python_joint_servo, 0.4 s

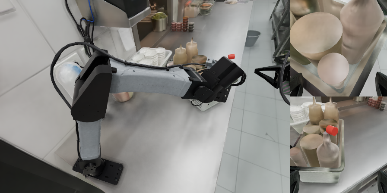R joints -8 79 55 -5 -50 -24, 390 -234 244, 66 68 -31, 72 -69 1, 98. L joints -57 113 87 -20 -36 -30, 365 -66 149, 79 -14 -59, -20 -98 -3, 88. Camera -80 4 549, 63 31 -71, 29 -95 -15
right.servo_j([-0.137, 1.372, 0.957, -0.087, -0.878, -0.412])
right.gripper.move(0.098)
left.servo_j([-0.993, 1.980, 1.516, -0.353, -0.628, -0.524])
left.gripper.move(0.088)

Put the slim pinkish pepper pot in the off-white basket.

left.servo_j([-1.048, 1.868, 1.655, -0.614, -0.682, -0.585])
left.gripper.move(0.098)
